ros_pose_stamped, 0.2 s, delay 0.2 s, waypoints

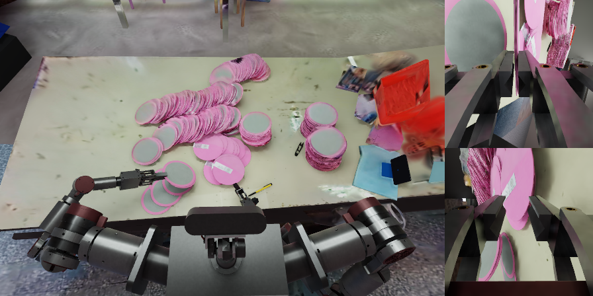R 339 -56 75, 84 36 -40, -34 -24 -91, 26. L 396 291 115, 34 -81 -47, 25 -41 88, 5. Camera -160 1 1267, 52 1 -85, -2 -100 -2
right_pose: {position: {x: 0.3395, y: -0.0562, z: 0.0751}, orientation: {x: -0.718, y: 0.432, z: -0.320, w: 0.442}}
right_gripper: {position: 0.0259}
left_pose: {position: {x: 0.3961, y: 0.2915, z: 0.1153}, orientation: {x: 0.836, y: 0.197, z: 0.082, w: 0.506}}
left_gripper: {position: 0.0045}

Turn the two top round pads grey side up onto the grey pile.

right_pose: {position: {x: 0.3661, y: -0.0529, z: 0.0486}, orientation: {x: -0.698, y: 0.479, z: -0.300, w: 0.440}}
right_gripper: {position: 0.0262}
left_pose: {position: {x: 0.3930, y: 0.3114, z: 0.0770}, orientation: {x: 0.805, y: 0.164, z: 0.110, w: 0.559}}
left_gripper: {position: 0.0000}
